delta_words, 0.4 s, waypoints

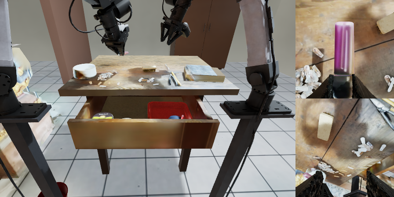R 87 120 748, -38 92 -7, 50 15 -85, 50. L -122 172 714, 16 87 47, 96 -3 -27, 21. Camera 286, 1 50 87, 100 -2 0

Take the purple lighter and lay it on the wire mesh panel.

R left 13 down 6 near 14 tipnear 10 cw 6 tipleft 1 open 1 L right 47 up 29 near 13 tipaway 3 cw 22 tipright 1 close 7
